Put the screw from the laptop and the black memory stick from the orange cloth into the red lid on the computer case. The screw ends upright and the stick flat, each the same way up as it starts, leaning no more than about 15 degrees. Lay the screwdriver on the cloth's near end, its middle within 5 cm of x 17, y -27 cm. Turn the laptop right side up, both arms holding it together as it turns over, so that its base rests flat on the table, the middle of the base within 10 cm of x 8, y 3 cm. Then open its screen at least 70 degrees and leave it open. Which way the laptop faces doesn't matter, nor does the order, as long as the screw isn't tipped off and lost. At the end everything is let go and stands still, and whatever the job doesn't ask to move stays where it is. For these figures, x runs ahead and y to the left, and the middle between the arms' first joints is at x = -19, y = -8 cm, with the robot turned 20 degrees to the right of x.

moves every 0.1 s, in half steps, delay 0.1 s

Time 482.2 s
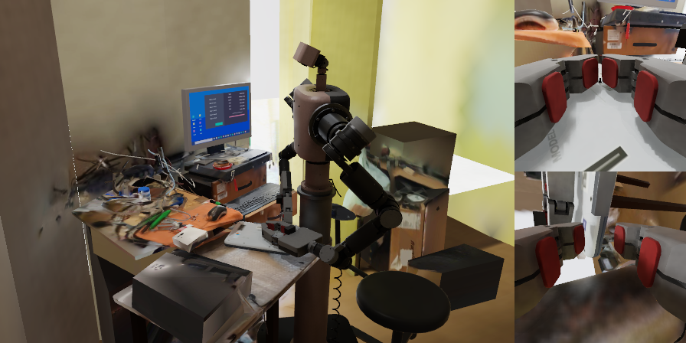C520 R535721692500547412500588547045e574663828 L510713678434505575575500566010e611660591

L496480502
L496474504
L496470504500502500500
L491464505
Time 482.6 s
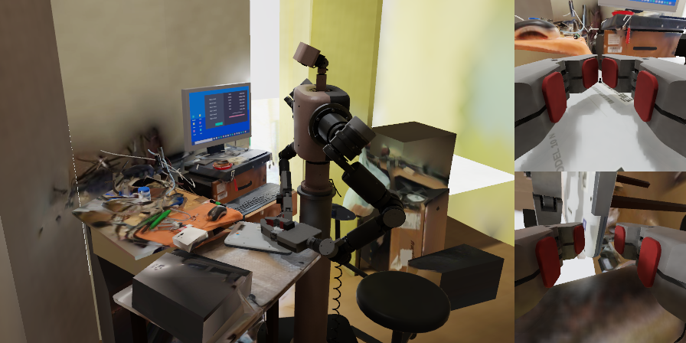C520 R535721692500547412500588547046e574663828 L509708679434505575575500566010e613658588

L487458507498504500500
L483454510500506500500
L480452514500506500500
L478454516500508500500
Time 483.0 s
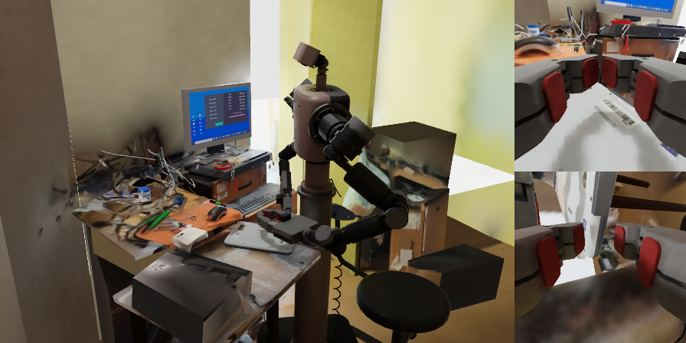C520 R535721692500547412500588547047e574663828 L506700680436505577577499564010e614656583

L476452518500510502500
L472454517500508502500
L474454519500508500500
L473458523500510500500e420498437
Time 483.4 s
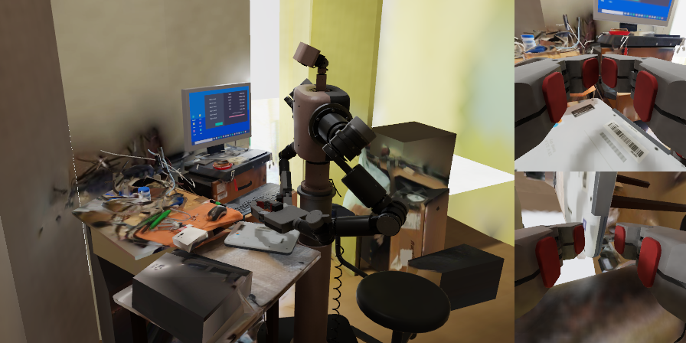C520 R535721692500547412500588547046e574663828 L499689683441506581581499559010e603657570

L475460530500510502500
L476464534500506502500
L478466540500506502500
L484474535e424498480
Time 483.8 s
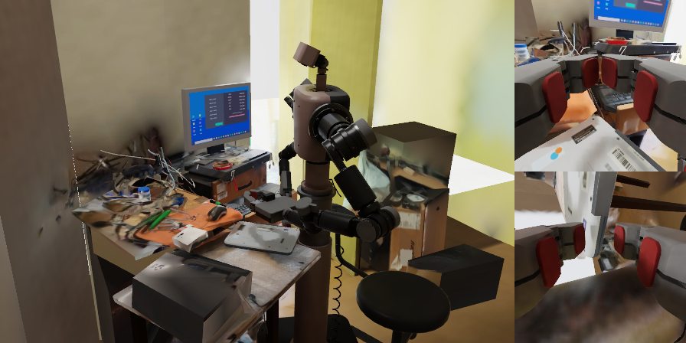C520 R535721692500547412500588547046e574663828 L493681690445505584584500555010e587657560

L491484525
L490488523500502498500
L488486523
L495492514
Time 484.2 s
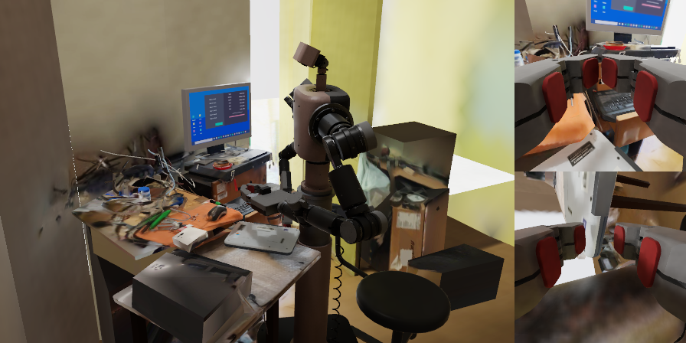C520 R535721692500547412500588547046e574663828 L490677696447505584585500553010e575657558

L497494514500502502500
L492492521
L489490525
L491488525
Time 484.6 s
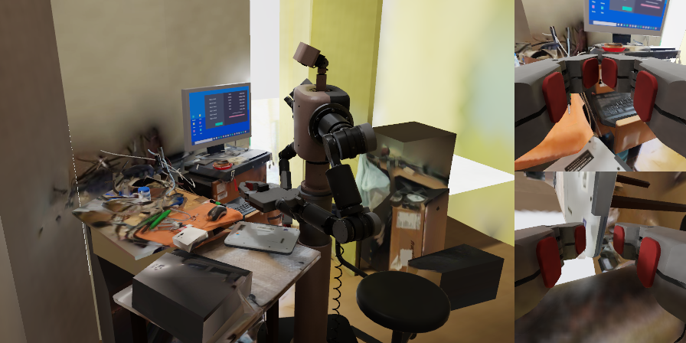C520 R535721692500547412500588547045e574663828 L489676699447506585585500553010e569657559

L494492515
L494494515500502500500
L494494523
L491492525
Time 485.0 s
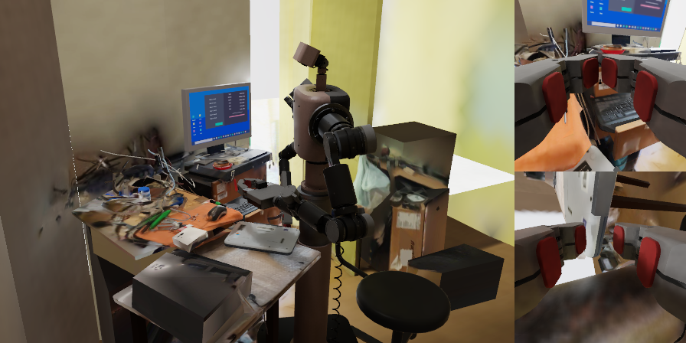C520 R535721692500547412500588547043e574663828 L488675703448506585585500552010e564658561

L493492525
L496494516
L494494515
L492494523
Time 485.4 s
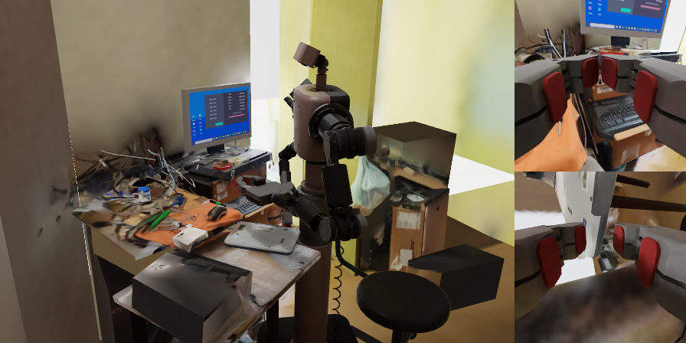C520 R535721692500547412500588547043e574663828 L486673707448505585586500552010e560659564

L493492527
L493492525500502500500e490510523
L496494516e501508514
L489494513
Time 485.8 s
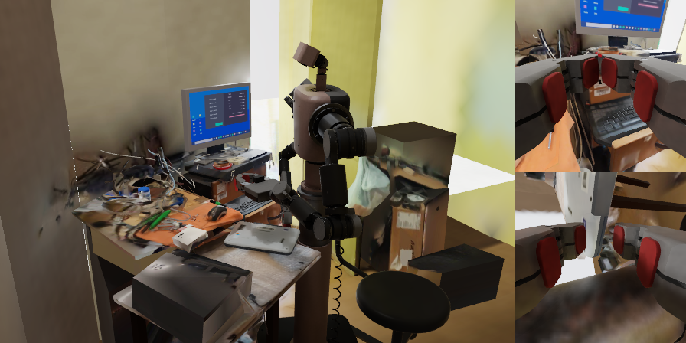C520 R535721692500547412500588547044e574663828 L485672713449506586586501551010e556661568

L490496521
L491492525
L493492525
L496494516
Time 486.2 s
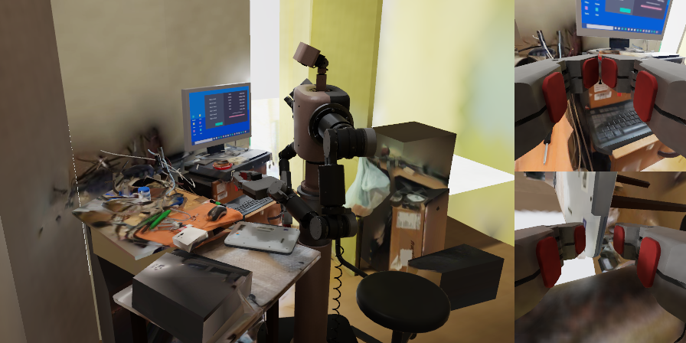C520 R535721692500547412500588547044e574663828 L483671717449506586586500551010e553662572

L494494515
L492494523
L491492527500502500500
L491492525
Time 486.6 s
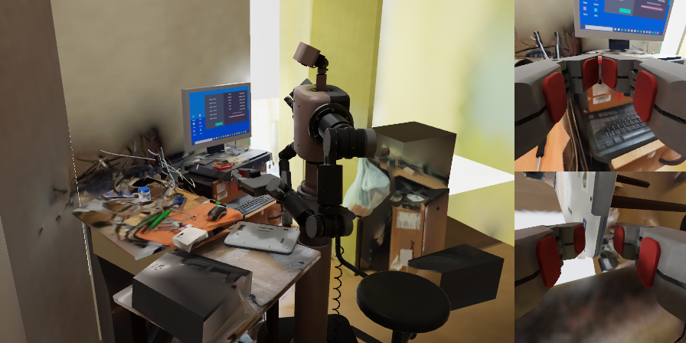C520 R535721692500547412500588547045e574663828 L482670721449506586586500551010e551662575

L495494514e499506514
L496496516e502506516
L492498523
L491496527
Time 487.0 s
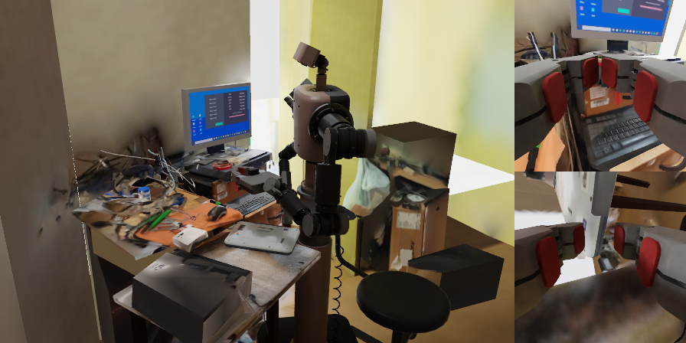C520 R535721692500547412500588547045e574663828 L480669726450506586586500550010e548663580

L491494525
L494496515
L494496515
L492498523
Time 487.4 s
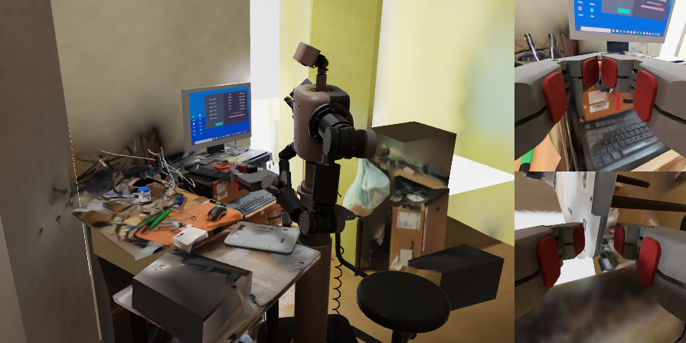C520 R535721692500547412500588547046e574663828 L479668730450506586586500551010e546663584

L491496527
L491496525
L494498515
L494498515
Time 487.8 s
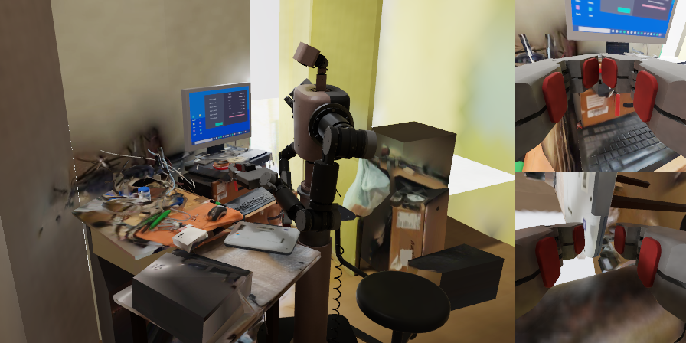C520 R535721692500547412500588547046e574663828 L477668736450506586586500551010e543663589

L494498523500502500500
L491498525
L489500525
L494498515
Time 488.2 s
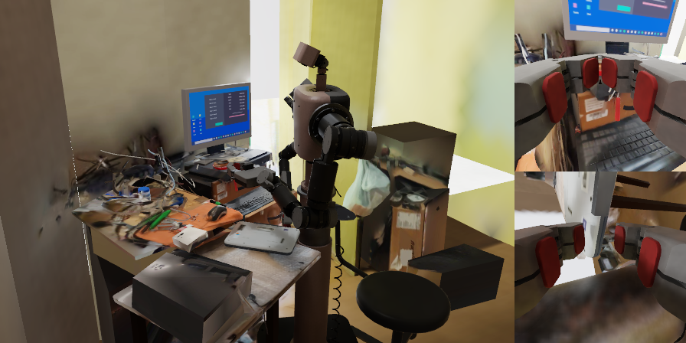C520 R535721692500547412500588547046e574663828 L475668740450506586587500550010e541663593

L496498516
L492500523
L489502527
L491500527
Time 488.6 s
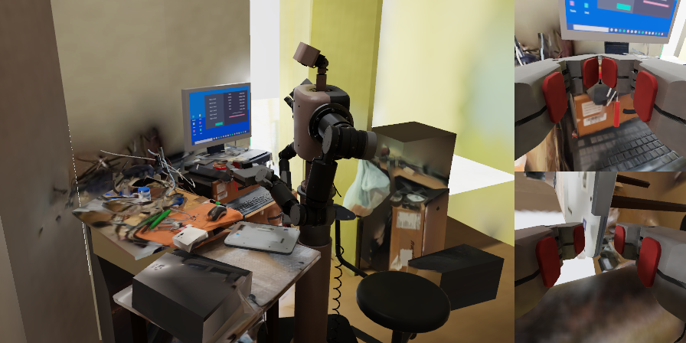C520 R535721692500547412500588547046e574663828 L474669745450506587587500550010e540662598

L494498515
L494500515
L492502521
L491502525
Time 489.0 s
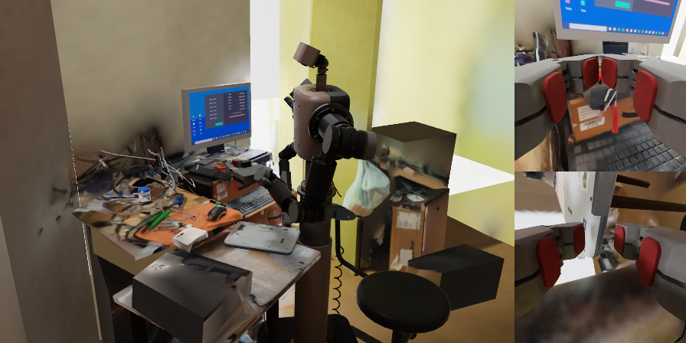C520 R535721692500547412500588547046e574663828 L473669749451506587587500549010e538662602

L489502525
L494500515
L494500515
L492502521
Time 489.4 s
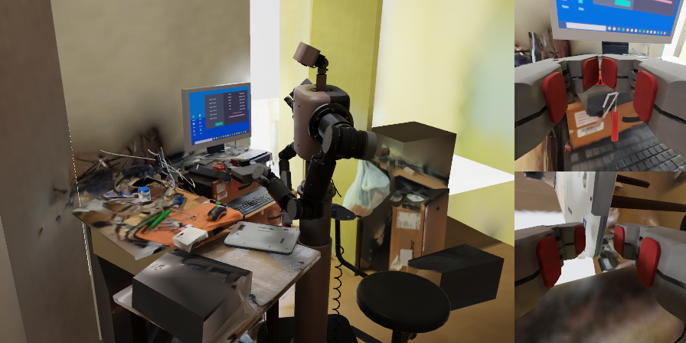C520 R535721692500547412500588547044e574663828 L471669753451506587587500549010e538661606

L492502523
L492502521
L492502517
L492500515
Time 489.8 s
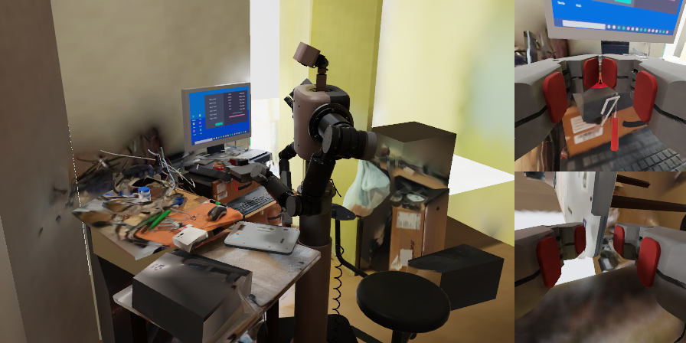C520 R535721692500547412500588547045e574663828 L469670758451506587587500549010e537660612

L493502513
L495502514
L495502512
L495500512
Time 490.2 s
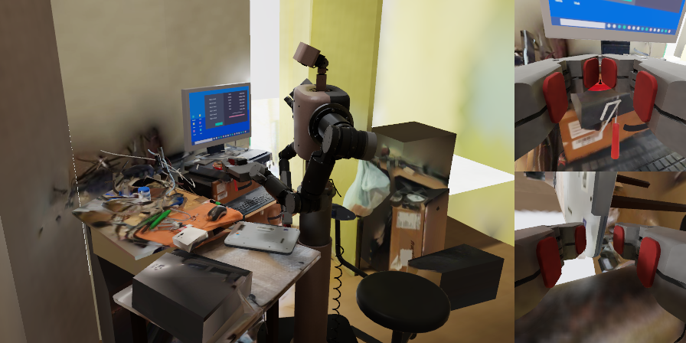C520 R535721692500547412500588547045e574663828 L468671761451506587587501549010e537659615

L495500510
L497500506
L495502506
L495502508
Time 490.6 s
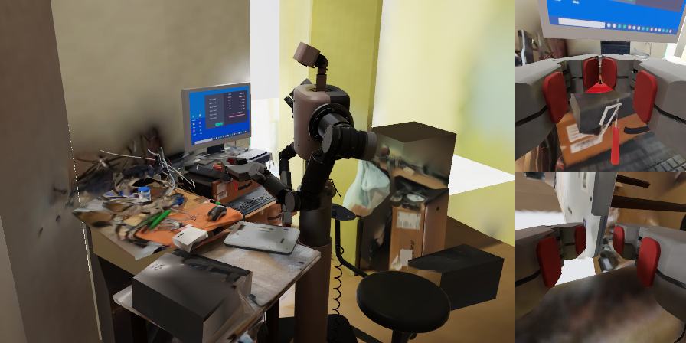C520 R535721692500547412500588547044e574663828 L467671763451506587587501549010e537659617

L495500506
L497500506
L497502506
L498502504
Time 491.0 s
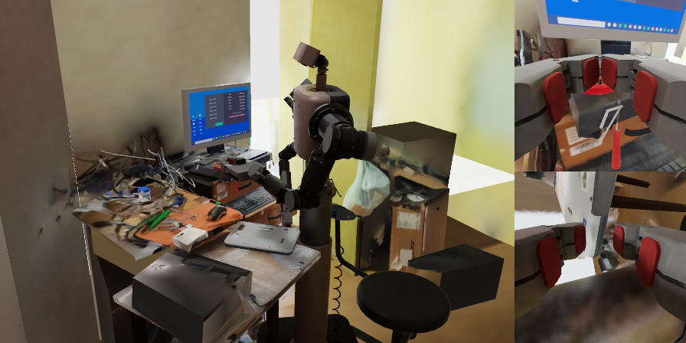C520 R535721692500547412500588547044e574663828 L466671764451506587587501549010e536658619

L498500504
L498500504
L498500504
L498502504
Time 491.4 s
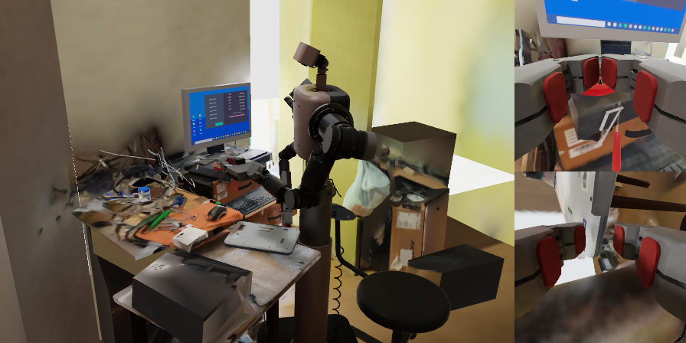C520 R535721692500547412500588547044e574663828 L466671765451506587587501549010e536658620

L498502504
L498500504
L498500504
L498500504
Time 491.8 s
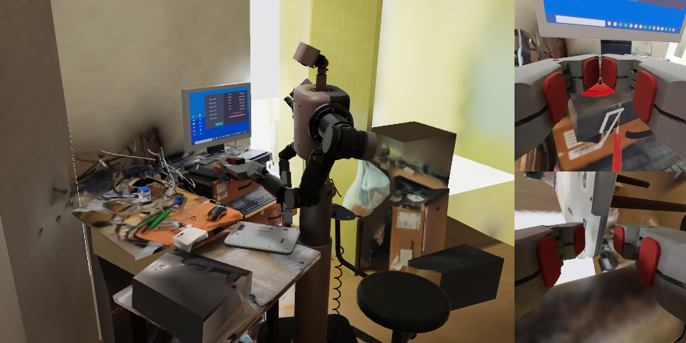C520 R535721692500547412500588547045e574663828 L465671766451506587587501550010e536657621

L498500504
L498502504
hold
hold
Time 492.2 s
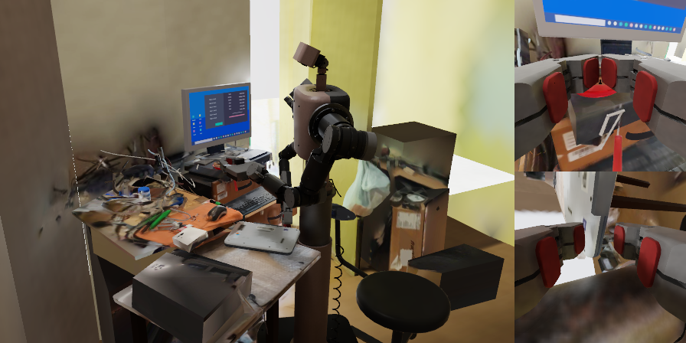C520 R535721692500547412500588547045e574663828 L465672767451506587587501549010e536657622

hold
hold
hold
hold
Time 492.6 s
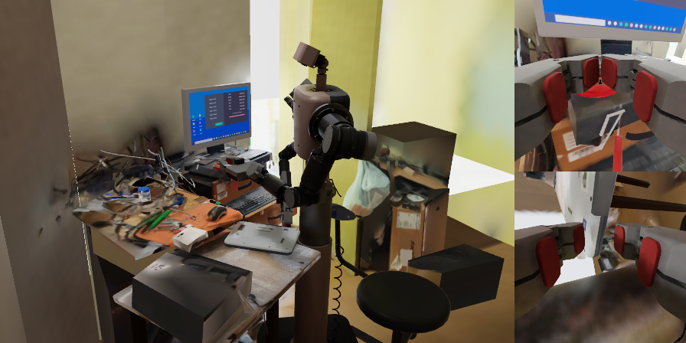C520 R535721692500547412500588547046e574663828 L465672767451506587587501550010e536657622

hold
hold
hold
hold
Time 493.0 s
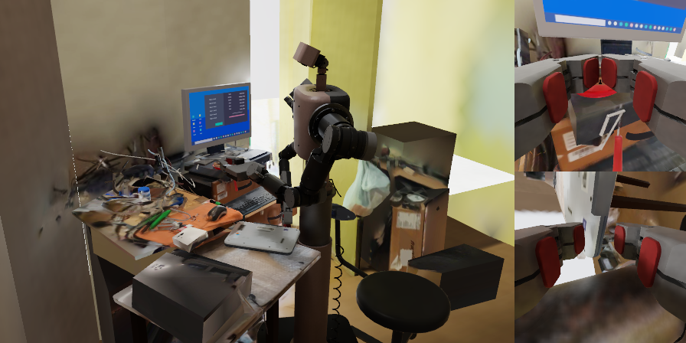C520 R535721692500547412500588547047e574663828 L465672767451506587587501550010e536657622

hold
hold
hold
hold
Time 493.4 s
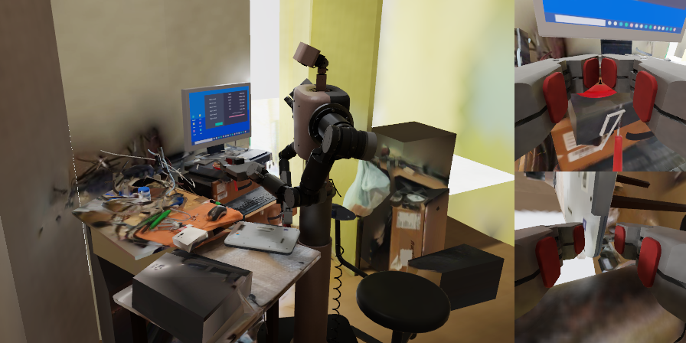C520 R535721692500547412500588547046e574663828 L465672767451506587587501550010e536657622

hold
hold
hold
hold
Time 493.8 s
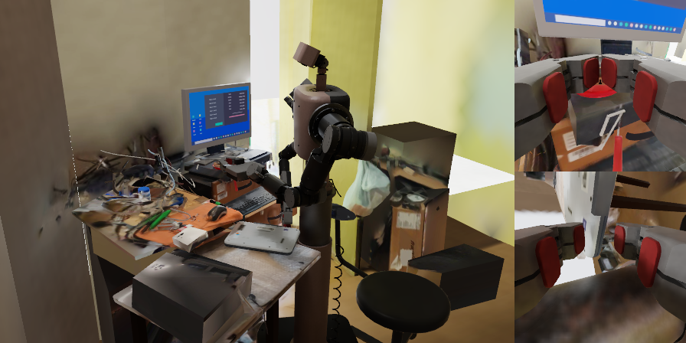C520 R535721692500547412500588547046e574663828 L465672767451506587587501550010e536657622

hold
hold
hold
hold
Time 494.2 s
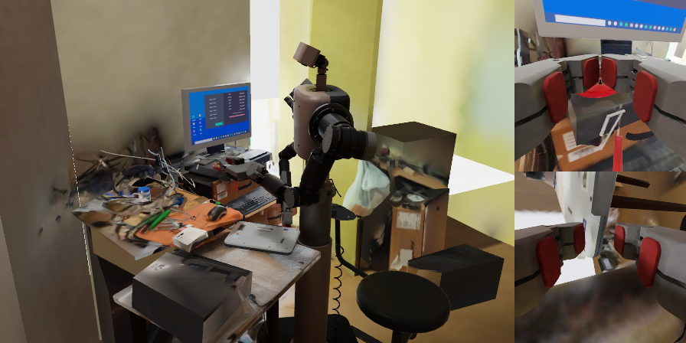C520 R535721692500547412500588547046e574663828 L465672767451506587587501550010e536657622

hold
hold
hold
hold
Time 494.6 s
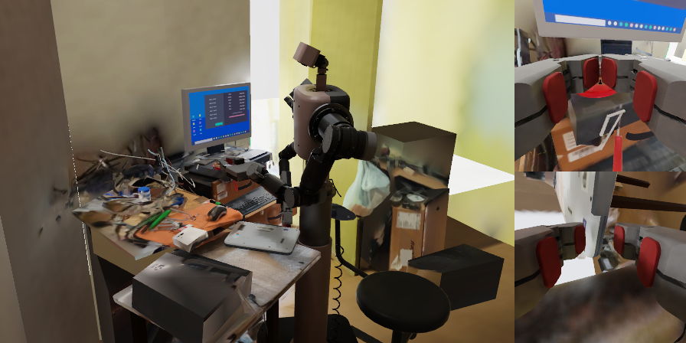C520 R535721692500547412500588547046e574663828 L465672767451506587587501550010e536657622

hold
hold
hold
hold
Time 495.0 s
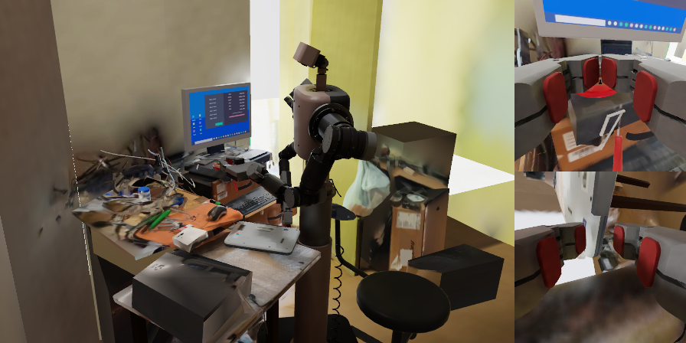C520 R535721692500547412500588547043e574663828 L465672767451506587587501550010e536657622

hold
hold
hold
hold
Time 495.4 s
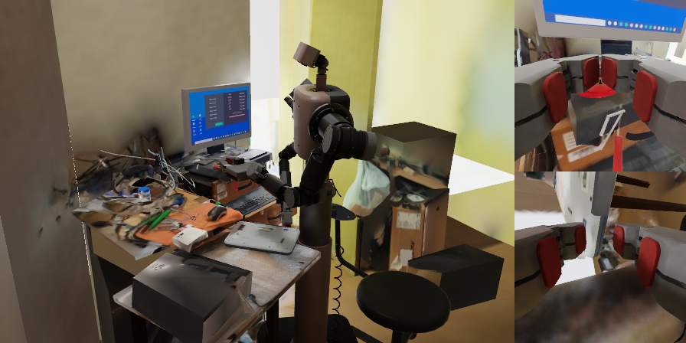C520 R535721692500547412500588547043e574663828 L465672767451506587587501550010e536657622

hold
hold
hold
hold
